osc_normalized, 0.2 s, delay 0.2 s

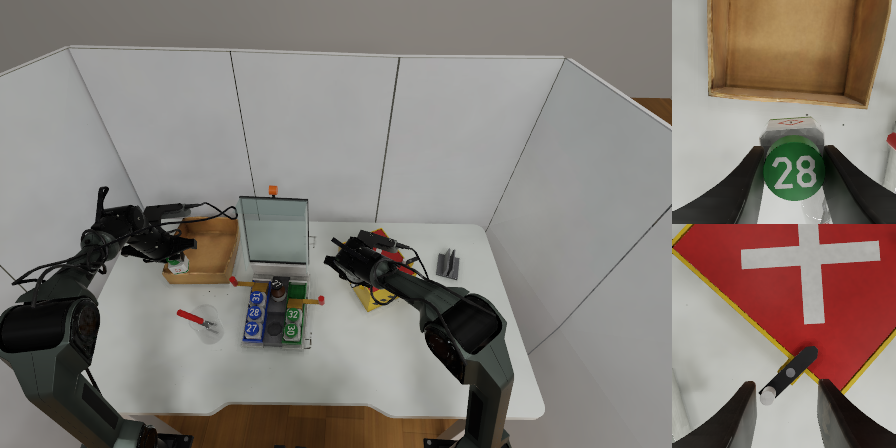R 388 -114 154, 39 -12 -91, -35 -94 -2, 34. L 409 351 191, 31 -3 -95, 10 -99 6, 33. Camera -103 -45 923, 65 -1 -76, 1 -100 2

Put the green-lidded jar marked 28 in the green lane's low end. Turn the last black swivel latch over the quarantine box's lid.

[0.011, -0.164, 0.048, 0.005, -0.007, -0.093, -0.03, -0.109, -0.132, 0.007, -0.020, -0.018, -0.032, 1.00]
